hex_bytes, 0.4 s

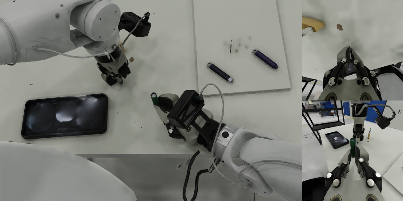R -119 791 407, -81 0 58, 58 0 81, 11. L -221 840 512, 0 100 0, 76 0 -65, 2. Camera 860, -15 87 46, 99 17 0

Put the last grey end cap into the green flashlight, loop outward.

800800800800800800FFF7FC8046837FF7FB7F7FFF
